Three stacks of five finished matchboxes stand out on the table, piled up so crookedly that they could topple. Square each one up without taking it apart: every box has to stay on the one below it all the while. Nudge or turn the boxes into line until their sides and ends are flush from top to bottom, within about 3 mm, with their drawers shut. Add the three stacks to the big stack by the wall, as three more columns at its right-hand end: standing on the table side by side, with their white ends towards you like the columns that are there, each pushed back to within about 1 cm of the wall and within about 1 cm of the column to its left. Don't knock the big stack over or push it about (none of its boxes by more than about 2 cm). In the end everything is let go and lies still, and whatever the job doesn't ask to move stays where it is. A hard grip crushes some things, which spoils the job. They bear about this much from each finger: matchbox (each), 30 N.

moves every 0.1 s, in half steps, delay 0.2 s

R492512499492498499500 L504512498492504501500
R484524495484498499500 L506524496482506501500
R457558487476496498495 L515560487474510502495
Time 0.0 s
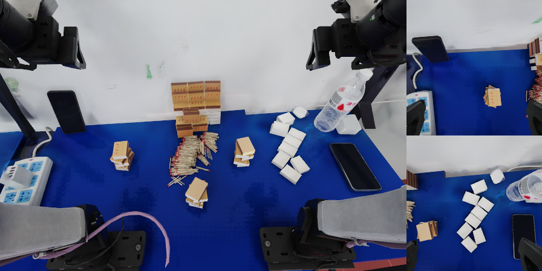C553 R566565343498588547600499504090 L427562339498587549600500504090

R439584480472496498495 L525588478470512502495
R428604473472498498494 L530608470470514502495
R430602476476502496500 L528606472472512502500
R433594484482506495500 L527596478478512503500
R431590488484506495500 L527594480480512505500
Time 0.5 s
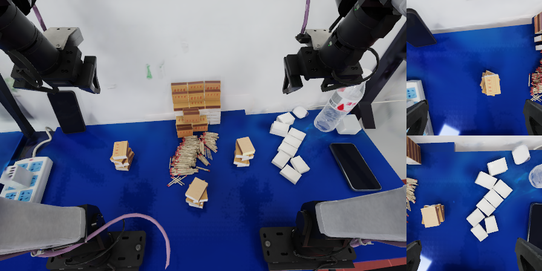C553 R554581339496596529599500512083 L431578337502595531600499498084

R431596490484508497495 L527598480480510505494
R431602490480508497495 L525600482480510503494
R429604488480508497500 L525602484478508503500
R427602491480506497500 L525606484476508504500
R441580494482504497500 L519584489476508504500
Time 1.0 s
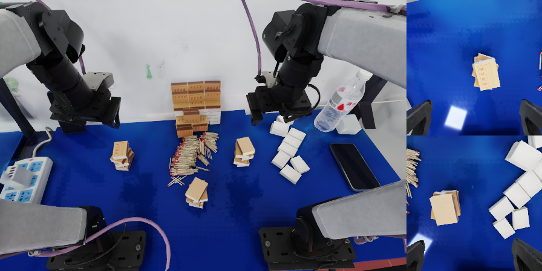C553 R539601334499599513599499515078 L437599331503599515599499489078

R458556497480504497500 L513558491476506502500
R478526499488506499500 L506526498484502501500
R488508499494504500500 L502510496490502501500
R490494501 L502498494
R490492501 L502494496
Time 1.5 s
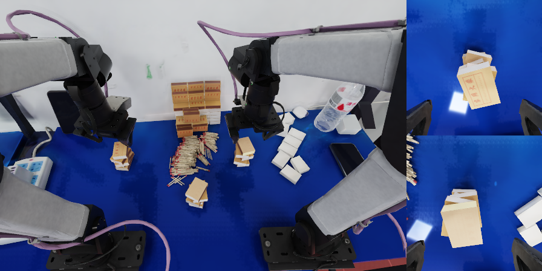C553 R531615332503600500599497514078 L441614330502600501599498484078

R492492501 L502494496
R492492501 L502494496
R494492500 L502496494
R496494498 L499498492
R500498494 L499500492
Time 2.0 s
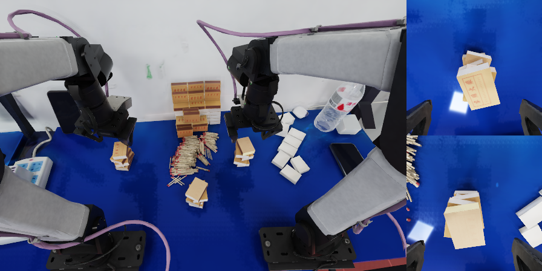C553 R530615333502600501599498514078 L441614331502600501599498483078

R502500494 L500500494
R502500496
hold
hold
hold
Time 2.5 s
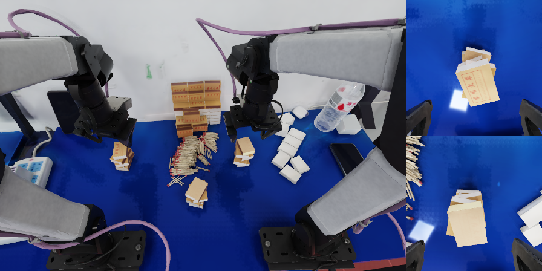C553 R530615333502600500599498514078 L441614330502600499599498483078

hold
R498528500 L502530500502494500500
R498558498 L502560498502490500500
R498578498 L504582496500486500500
R498570496 L502568498502486500500
R496560504 L501554510506490502500
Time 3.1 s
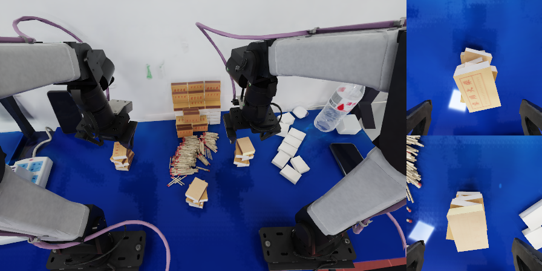C553 R530618332502600500599498514078 L441618329502600498599498485078

R495552508 L501546514508494501500
R498554504 L501548510506496500500
R500550502 L500546506
R500542502 L500538504504496500500
R500536502 L500530506506496500500
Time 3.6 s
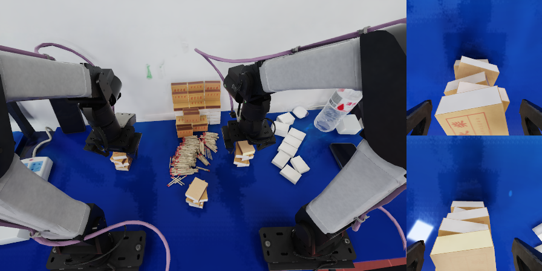C553 R529628332502600499599498514078 L441628328502600497599498488078

R500534500 L500528504
R502534496 L500528500
R502534494 L500528500
R504532494 L500526498
R504526494 L500520498
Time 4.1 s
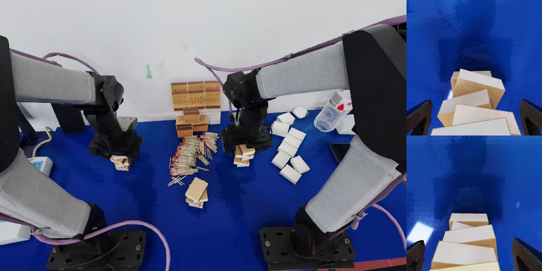C553 R529633333502600500599498514078 L441633329502600499599498489078

R504520494 L500514496
R504516494 L500512496
R503514492 L500510494
R505514490496502498495 L500510494500498500495
R505512492496502498495 L499510492498498500495
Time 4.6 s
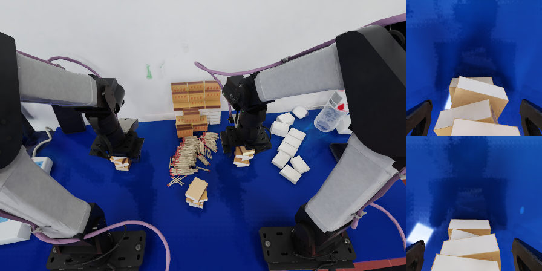C553 R529635333502600501599498514078 L441635330502600500599498489078

R504508494498502500492 L500508494498498500492
R502504498500500500492 L500504498500498500492
R500500500500500500492 L500502498500498500492
R500498502500500500492 L500500500500500500492
R500498502500500500492 L500500500500500500492
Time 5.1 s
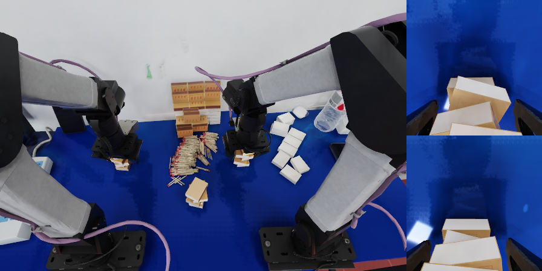C553 R529637332502600499599498513066 L441636329502600499599498490066

R500498502500500500492 L500500500500500500492
R500498502500500500492 L500498500500500500492
R500498502500500500492 L500498500500500500492
R500498502500500500492 L500500500500500500492
R500498502502500500492 L500500500500500500492
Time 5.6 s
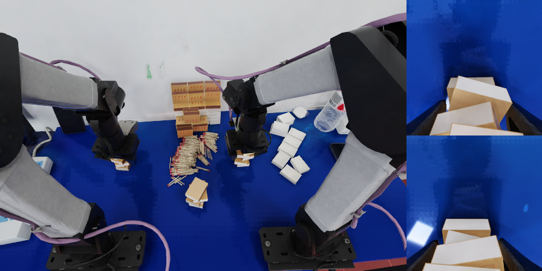C553 R529637332502600499599498513051 L441636329502600499599498490051

R500498502502500500492 L500500500500500500492
R500498502500500500492 L500498500500500500492
R500498502500500500492 L500500500500500500492
R500498502500500500492 L500500500500500500492
R498498502500500500492 L500500500500500500492
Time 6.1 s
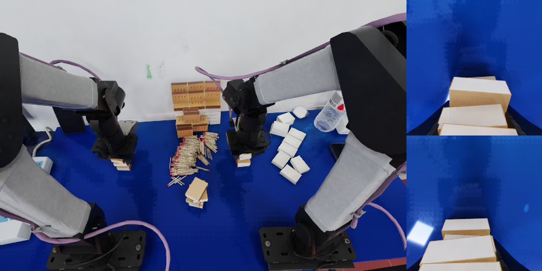C553 R529637332502600499599498513036 L441636329501600499599499490037

R498498502500500500495 L500500500500500500495
R498498502500500500495 L500500500500500500495
R500498502500500500506 L500500500500500500506
hold
hold
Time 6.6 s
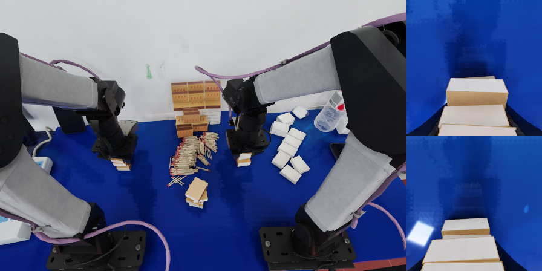C553 R529636332502600499599498513035 L441636329501600499599499490035

hold
R500500500500500500540 L500498500500500500540
R500500500500500500540 L500498500500500500540
R500500500500500500537 L502498500500500500537
R500500500500500500515 L500498500500500500516
R500458500492500499508 L502456502492500501508
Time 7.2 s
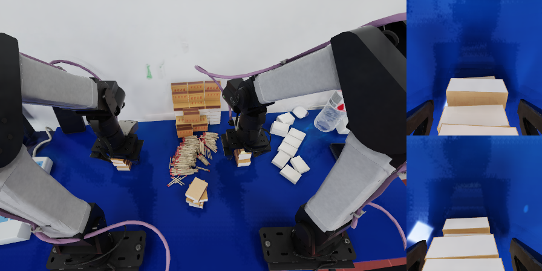C553 R529636332502600499599498513078 L441636329501600499600499490078

R500416502484500499500 L502414504484500501500
R500394500486532497500 L502388506486468503500
R507396486488564495500 L502388494488436505500
R516430465485608491500 L500424470486392505500
R516450467489640491500 L500452464488362507500
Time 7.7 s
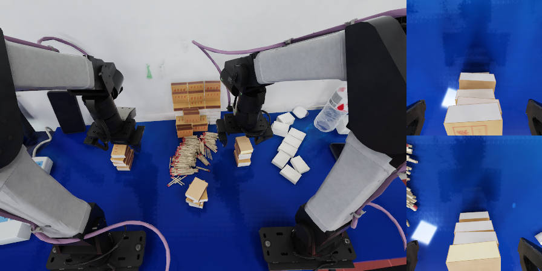C553 R527625337502600498600499507089 L441624334501600498600499497089

R512478475493662488500 L498480472491342509500
R509494483497672488500 L499496484495330512500
R505514492501676488500 L500512494499326514500
R506530494503678488500 L500528496501324514500
R506558494501630490500 L500558496501372510500
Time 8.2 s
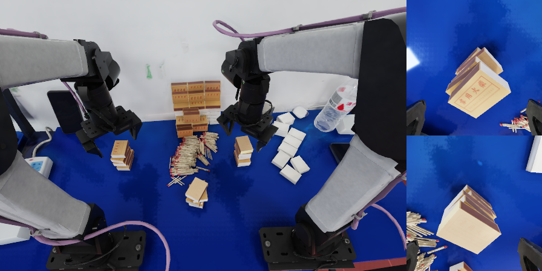C553 R528618333503600491579492440089 L440618329501600493576504564089

R506580496502582494500 L498582498500420506500
R504566500502544496495 L498564504500460504495
R502542502502524498495 L499536510504480502495
R500516506504514500492 L499510516506490502492
R504508502504508500492 L499504508504494502492
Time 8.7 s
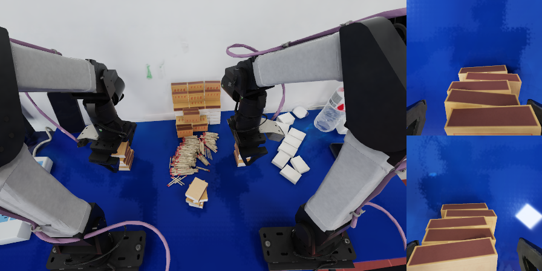C553 R528628331503599488518488402086 L440628326500600491514508599086

R506508496500504500492 L498504500500496502492
R508508494500504498492 L498504498498498500492
R508506494498502498492 L498504496498500500492
R506502496500502498492 L500502494498500500492
R504500498500500500492 L500502496498500500492
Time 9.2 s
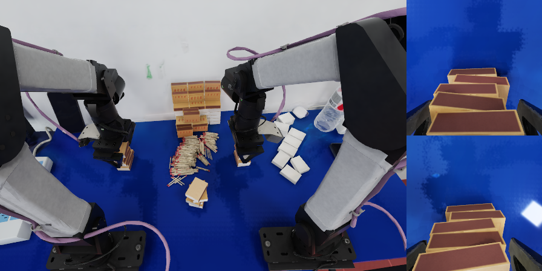C553 R527630332502599490514490402071 L440629328500600495510505599072

R504500498500500500492 L500502496498500500492
R502498500500500500492 L498502498498500500492
R500496502502498500492 L500502498498500500492
R500496500502498500492 L500500498500500500492
R500496500502498500492 L500498498500502500492
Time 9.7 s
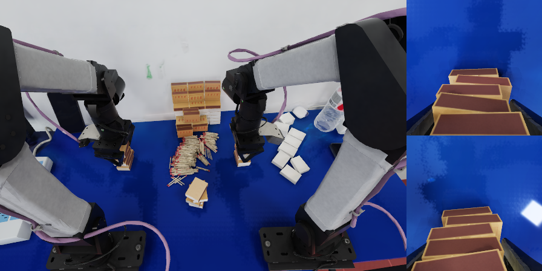C553 R528630332502599489513489401056 L440629328500600494510506599057

R500496500502498500492 L500498498500500500492
R500498500500500500493 L500498500500500500492
R500498500500500500495 L500498500500500500493
R500498500500500500495 L500498500500500500495
R500498500500500500506 L500498500500500500495
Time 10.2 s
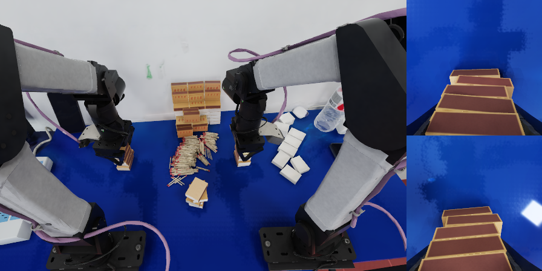C553 R528630332502599489513489401049 L440630328500600494510506599049

R500498500500500500537 L500498500500500500538
R500498500500500500537 L500498500500500500538
R500498500500500500521 L500498500500500500522
hold
R500516498 L500516498
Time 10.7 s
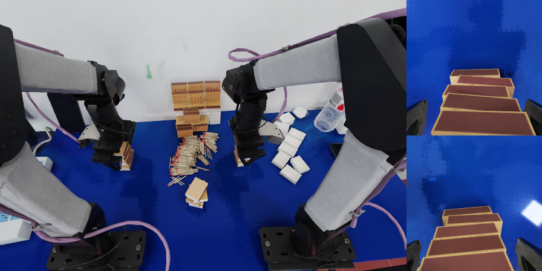C553 R528630332502599490513490401085 L440630328500600493510507599086

R500534496 L500532498
R500540498 L500538498
R500540500 L500538502
R498530506500500500495 L499526508504502502495
R498526504500500498495 L499516512504500502495
R498520502498500498492 L499510510504500502492
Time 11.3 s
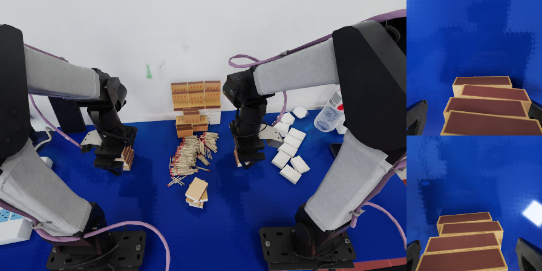C553 R528633331502600490513490401084 L440634326500600492510508599085

R500518500498500498492 L499508508502500500492
R502518498496500498492 L498506506502500500492
R502518498496500498492 L498506504502500500492
R502516496496500498492 L500506504502502500492
R502510498498500498492 L500506500500502500492
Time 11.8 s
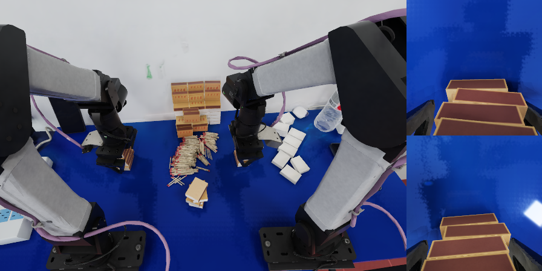C553 R528634332502600491513491401070 L440635327500600494510506599071

R500504500500500500492 L500504500500502500492
R500500500500500500492 L500502498500500500492
R500500500500500500492 L500500498500500500492
R500500500500500500492 L500500496498500500492
R500500500500500500492 L500498498498500500492
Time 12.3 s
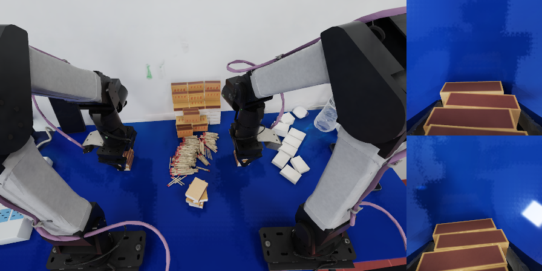C553 R528636331502599490513489401055 L440636328500600494510506599056

R500500500500500500492 L500498498498500500492
R500500500500500500493 L500498500500500500493
R500500500500500500495 L500498500500500500495
R500500500500500500495 L500498500500500500495
R500498500500500500539 L500498500500500500540
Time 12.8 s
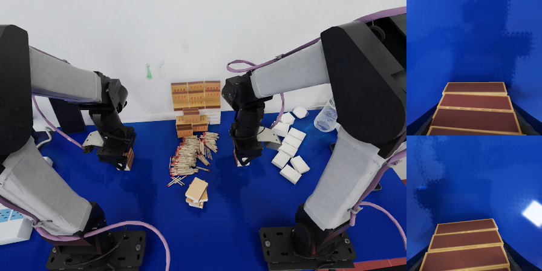C553 R528636332502599490513490401049 L440636327500600494510506599049

R500498500500500500539 L500496500500500500540
R500494500500500500522 L500492500500500500523
R500490500 L500488500
R500484500500452502500 L500484502500548498500
R500478500498402506500 L500478506502598494500
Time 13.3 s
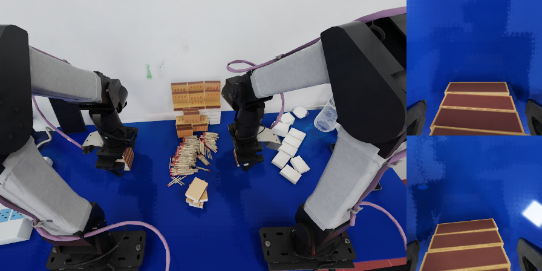C553 R528636332502599490513490401087 L440636327500600493510507599088

R500474500499362510500 L499474510503638490500
R500470504501342514500 L499472510503658486500
R499466508501332516500 L501470510505668486500
R497464510503326516500 L501470510505672486500
R495462512505338518500 L501472510505662486500
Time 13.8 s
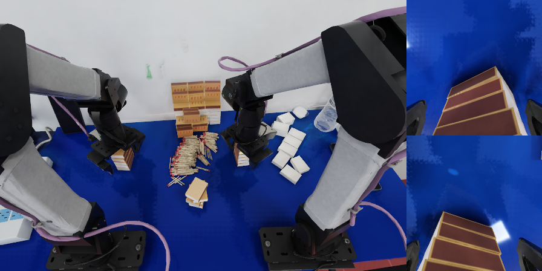C553 R529635330504599488568489427087 L440634327500600491566507575088

R495464512505350516500 L501474512505648488500
R496468502513396511495 L500480506513604491495
R496472496523436509495 L500482498524564494495
R499476480522466507492 L499486484524534496492
R496482472516482505492 L498492476518518497492
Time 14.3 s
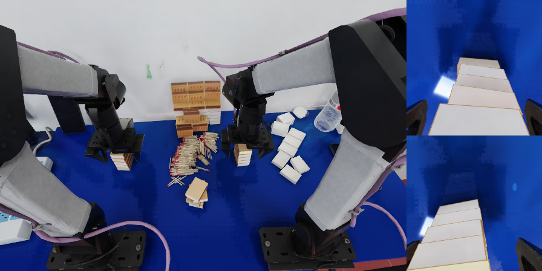C553 R530632330504599491600496502084 L441631327501600491600500501085

R491488487512490505492 L499496492512510497492
R490490501508494505492 L498498504510504497492
R489490509508496505492 L501498514510502497492
R489490511508496505492 L501498514510500497492
R489488511508496505492 L501498514510500497492
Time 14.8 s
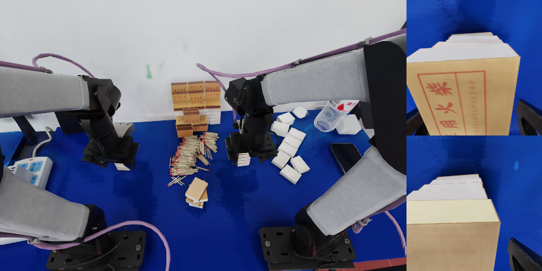C553 R531631325504600496599497511069 L441630321501600495599499490070

R491490509508496505493 L501498514510500497492
R490490507506496504500 L501498514508500497500
R494494504 L501498510506500498500
R496498502 L500500506
hold
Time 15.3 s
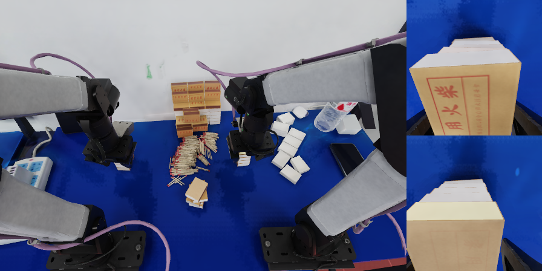C553 R530630326502600499599498512058 L440629322501600498599499490058

hold
hold
hold
hold
hold
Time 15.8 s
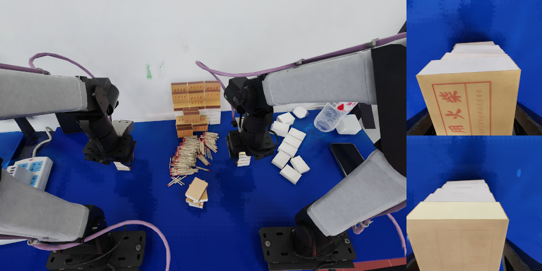C553 R530630326502600499599498513058 L440629323501600500599499490058

hold
R498498502500500500495 L500500498500500500495
R500498500500500500495 L500500498500500500495
R498498500500500500492 L500500500500500500492
R498498502500500500492 L500498500500500500492
R500498502500500500492 L500498500500500500492
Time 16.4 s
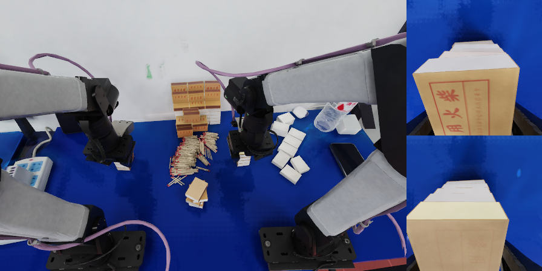C553 R530630326502600499599498513052 L441630323501600499599499490052

R500498502500500500492 L500498500500500500492
R500498500500500500492 L500498502500500500492
R500500500500500500492 L500500500500500500492
R500500500500500500492 L500500500500500500492
R500500500500500500492 L500500500500500500493
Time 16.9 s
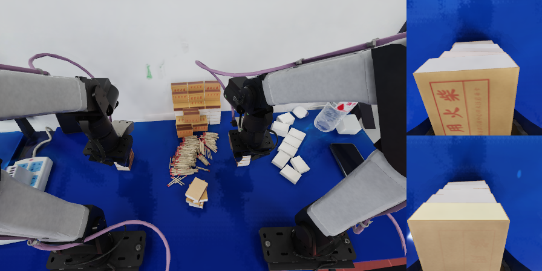C553 R530630326502600500599498513037 L441629323501600500599499490037

R500500500500500500493 L500500500500500500494
R500500500500500500495 L500500500500500500495
R500500500500500500495 L500500500500500500495
R500500504500500500523 L500500504500500500524
R501500508500500500523 L501500508500500500524
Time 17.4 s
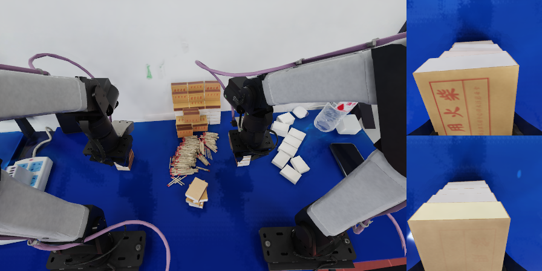C553 R530630326502600500599498513035 L441629323501600500599499490034

R493500555500500500515 L506498556500500500515
R490500599 L510498602
R493506585 L510498594
R503510544 L507502554
R510510497 L509502509
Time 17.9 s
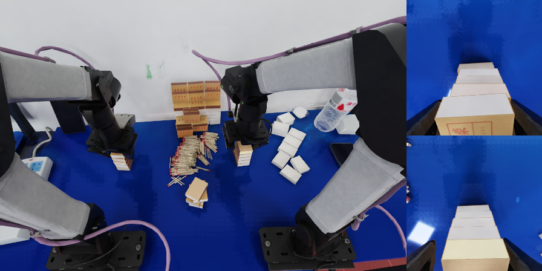C553 R527628336501600501599499513058 L440629332501600499599498490058

R509510491494500498500 L508502501
R508510494494500498495 L508502499498498500495
R506510494494502498495 L508504499498498500495
R506510494496502498492 L506504500498498500492
R504508496496502500492 L502502500498498500492
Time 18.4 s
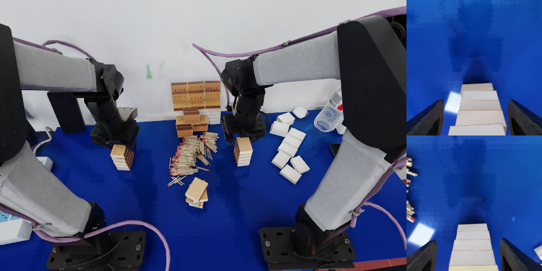C553 R527629339501600501599499514055 L441629336501600500599499489055

R504506498498502500492 L500502500498500500492
R502506498498502500492 L500502500498500500492
R502504496498500500492 L500500502500500500492
R500504496498500500492 L500500502500500500492
R500502498500500500492 L500498502500500500492
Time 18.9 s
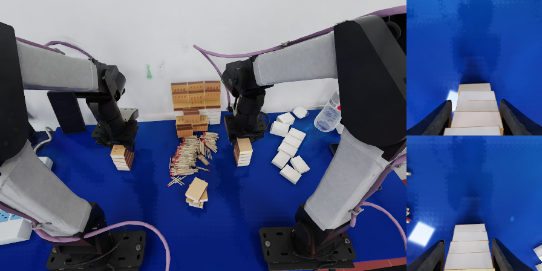C553 R528629339502600500599498513040 L441630335501600499600498490040

R500502498500500500492 L500498502500500500493
R500502498500500500495 L500500500500500500494
R500502498500500500495 L500500500500500500495
R500502498500500500506 L500500500500500500495
R502502494500500500521 L500500496500500500522
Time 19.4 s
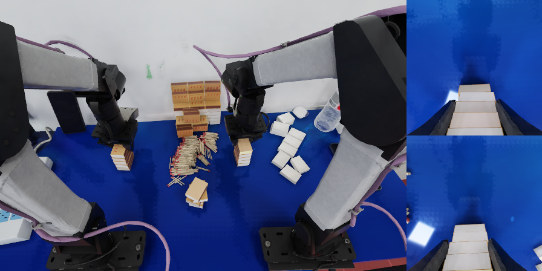C553 R528629339502600500599498513035 L441629336501600499600498490035

R501502490500500500521 L499500492500500500522
R507498445500500500513 L494500444500500500514
R506492409 L490500398
R503484426 L490498408
R492478470510502503500 L493494454
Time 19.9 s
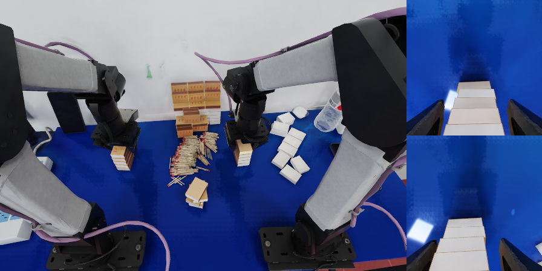C553 R530632333503600496599497513055 L442630332501600498600498490056

R489484509508504505500 L494498492
R491490509506502504500 L494506494
R491490509506502504495 L494506494500502500495
R493490508506502502495 L494506494500502500495
R492490506504500502492 L496506496500502500492
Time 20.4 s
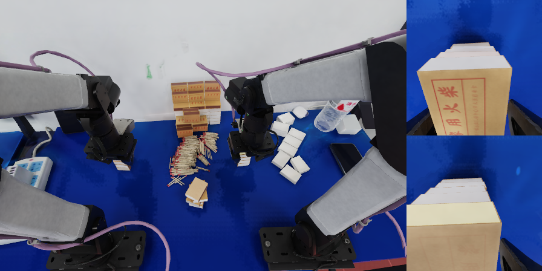C553 R531631325503600497599498513054 L441629324501600499600498491055

R494492506504500502492 L498504498502502500492
R494492506504500502492 L500500502502502500492
R496494506504500502492 L500500502502500502492
R496496504502500502492 L500498502502500502492
R498498504502500502492 L500498502502500500492
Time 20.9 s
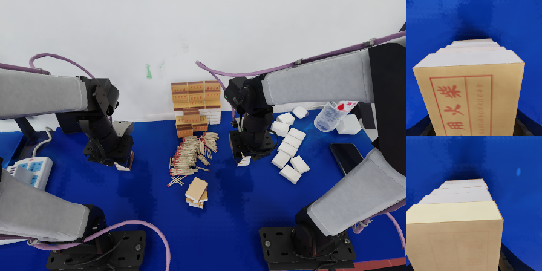C553 R530630326502600499599498513040 L441630323502600499599498490041

R498498502500500500492 L500498500500500500492
R498498502500500500495 L500498500500500500494
R498498502500500500495 L500498500500500500495
R498498502500498500506 L500498500500500500495
R500498502500498500523 L500498500500500500524
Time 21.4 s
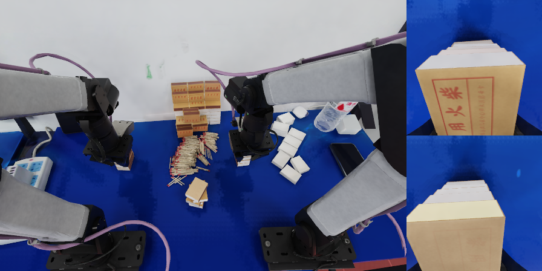C553 R530630326502600499599498513035 L441630323501600499599498490035

R500500500500500500523 L500498500500500500524
R500526498500500500514 L500524498500500500515
R502552494 L500550496
R503552492 L500548496
R505544488 L500532502
